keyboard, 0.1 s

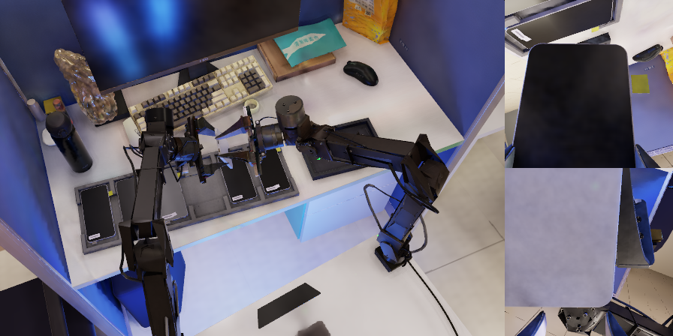R -80 944 627, -98 17 -11, 17 33 -93, 40. L -84 1025 672, 77 54 34, -18 -32 93, 76. Camera 1209, -1 86 52, 100 1 0

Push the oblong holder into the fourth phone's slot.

L> x14
